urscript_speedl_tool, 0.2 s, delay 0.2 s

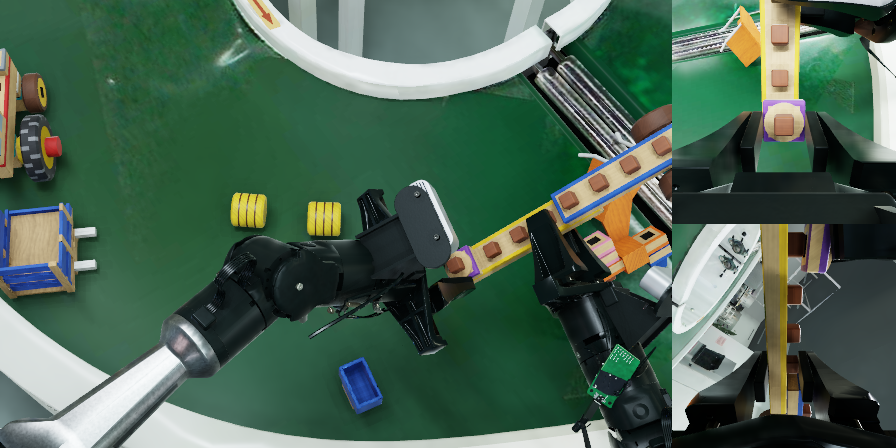R 204 779 379, -32 -6 95, -60 -76 -25, 27. L 119 817 345, 74 61 29, 34 5 -94, 31. Camera 1019, 0 90 43, 100 0 0

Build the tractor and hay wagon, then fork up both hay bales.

speedl(in_tool([0.000, 0.000, 0.000, 0.00, 0.00, 0.00]), a=5) # right
rq_move(255) # right
speedl(in_tool([-0.018, -0.002, 0.000, -0.05, 0.13, 0.19]), a=5) # left
rq_move(255) # left
